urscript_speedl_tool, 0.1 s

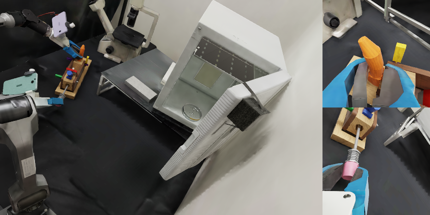R -182 804 712, 43 48 76, 75 -66 -2, 26. L -172 768 1059, 80 51 31, 35 2 -94, 22. Camera 867, 26 66 71, 93 -37 0

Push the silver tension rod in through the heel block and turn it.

speedl(in_tool([0.015, 0.000, 0.016, 0.00, 0.00, 0.00]), a=5) # right
rq_move(240) # right
speedl(in_tool([0.000, 0.000, 0.000, 0.00, 0.00, 0.00]), a=5) # left
rq_move(246) # left
